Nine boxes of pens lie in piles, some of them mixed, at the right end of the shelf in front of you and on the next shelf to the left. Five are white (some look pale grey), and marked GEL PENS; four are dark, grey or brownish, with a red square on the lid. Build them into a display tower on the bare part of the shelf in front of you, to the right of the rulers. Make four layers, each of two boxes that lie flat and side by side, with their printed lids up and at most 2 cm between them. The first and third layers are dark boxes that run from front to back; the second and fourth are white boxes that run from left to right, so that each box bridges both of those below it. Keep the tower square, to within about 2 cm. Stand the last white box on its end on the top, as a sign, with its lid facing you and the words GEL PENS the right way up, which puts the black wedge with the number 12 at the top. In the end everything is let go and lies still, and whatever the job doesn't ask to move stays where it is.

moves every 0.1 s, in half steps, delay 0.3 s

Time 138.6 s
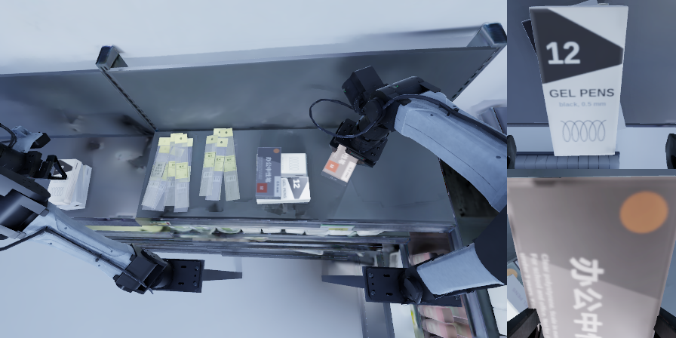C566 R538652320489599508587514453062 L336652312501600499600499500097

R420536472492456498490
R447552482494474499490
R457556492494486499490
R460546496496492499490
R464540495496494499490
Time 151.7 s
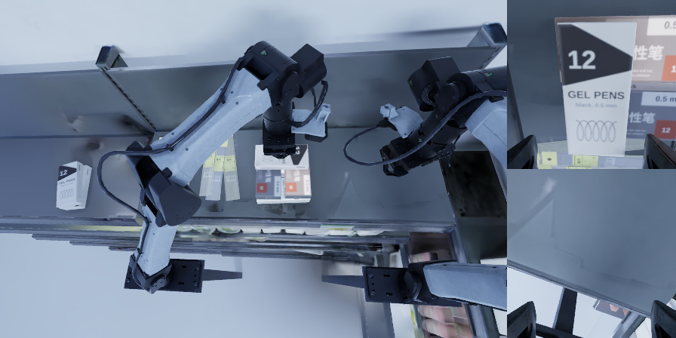C566 R566640306500600500592500539072 L502637323506600505497506400070

L497482495
L499482496
L498482498
L500484500
L500486500
L500492500
hold
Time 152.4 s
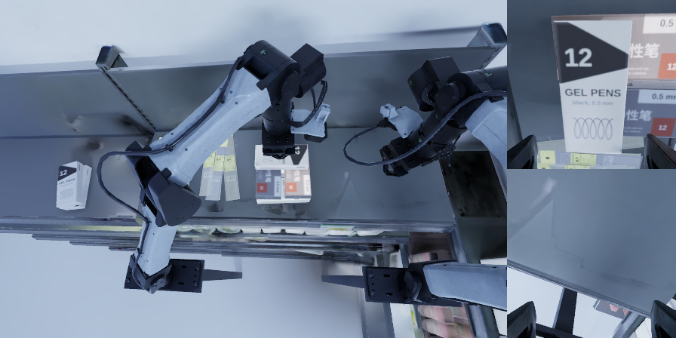C566 R566640306500600500592500539072 L501636322506600505497505400070

hold
hold
hold
hold
hold
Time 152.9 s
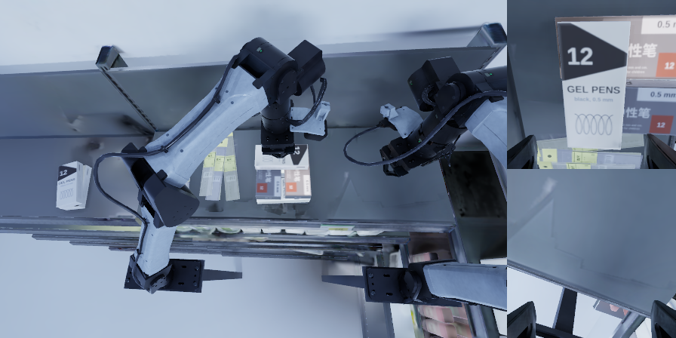C566 R566640306500600500592500539072 L501634322507600506497506400070

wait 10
L493502503502496500500
L485502505502492498500
L454504505503484496500
L428502513505474493500
L385504514505462493500
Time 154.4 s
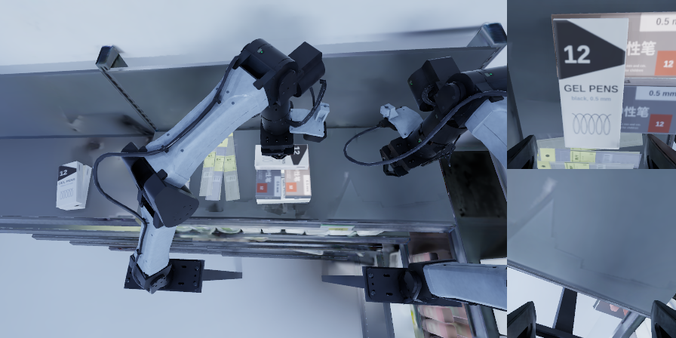C566 R566640306500600500592500539072 L500635321505600504497505400070

L364506517508454491500
L351514514505450493500
L345518511505450493500
L345522511505450495500
L341524510503450496500
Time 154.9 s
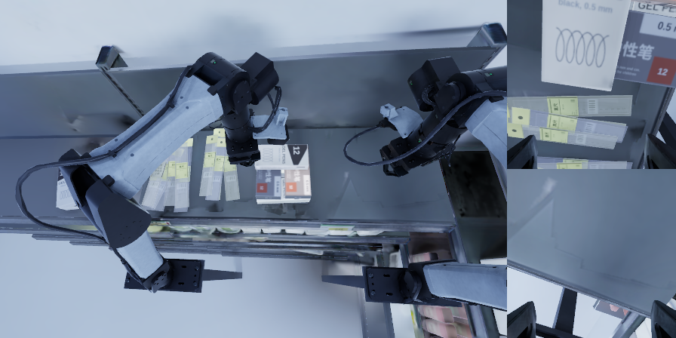C566 R566640306500600500592500539072 L477638319503600503516502401070

L341524510503452496500
L338526507502456498500
L336528505502458498500
L334526505502458500500
L334526505502458500506
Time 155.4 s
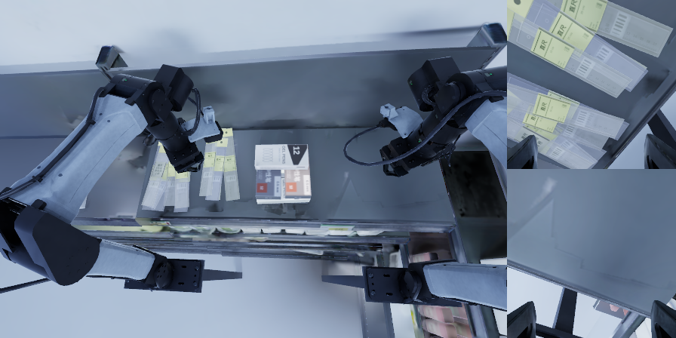C566 R566640306500600500592500539072 L441642318502600503551501414070

L332526504502460500506
L331528502500460500508
L331534502496460499505
L330538504494458499508
L327532509498456500506
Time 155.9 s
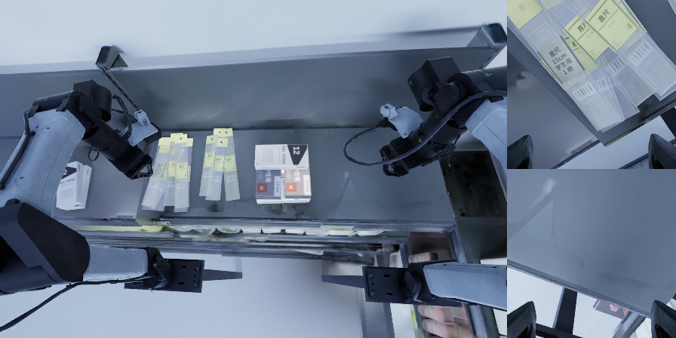C566 R566640306500600500592500539072 L405646316501600504579501438076

L323526509500456502508
L322528504498454502506
L328530504496456501508
L337532499494458499505
L367528495494464499505
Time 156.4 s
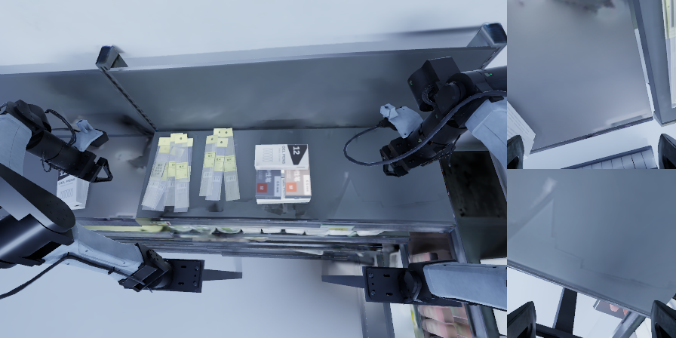C566 R566640306500600500592500539072 L369653315502600501595499469089

L390526489492468498500
L429522488493476497500
L451520492493482497500
L475520491493488497500
L487518491493492497500
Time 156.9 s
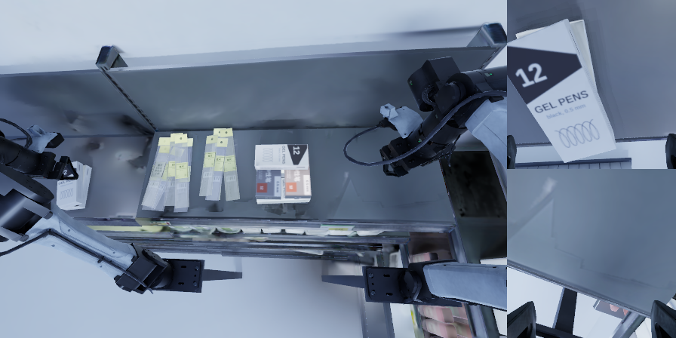C566 R566640306500600500592500539072 L339656315500600503600501493097

L491518492493494497500
L491518492493496497500
L489518494494496499500
L491518494494496499500
L491516494494496499500
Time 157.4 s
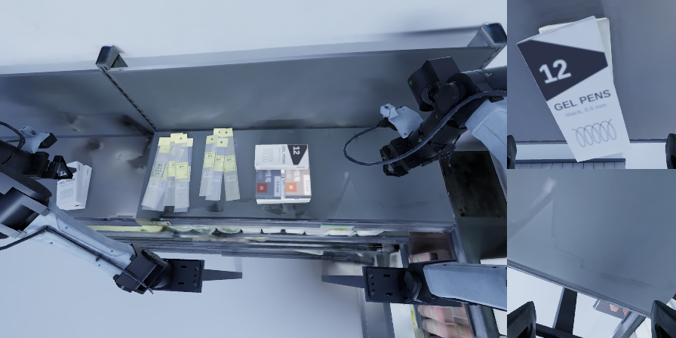C566 R566640306500600500592500539072 L336657315500600502600500497097

L493510495
L494502497
hold
hold
hold
